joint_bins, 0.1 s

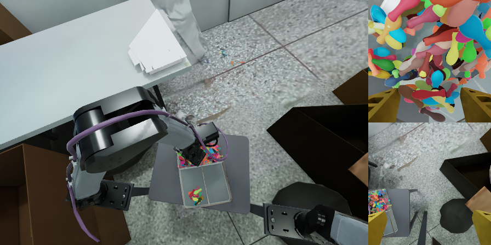R joints -12 77 98 -83 -5 -11, 278 -355 317, 49 -2 -87, 0 -100 2, 93. L joints -56 130 60 -21 0 -27, 186 40 -122, 0 1 -100, -47 -88 -1, 64. Camera 51 0 561, 37 11 -92, 13 -99 -7

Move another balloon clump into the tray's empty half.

128 128 128 128 128 128 255 128 128 128 128 128 128 177
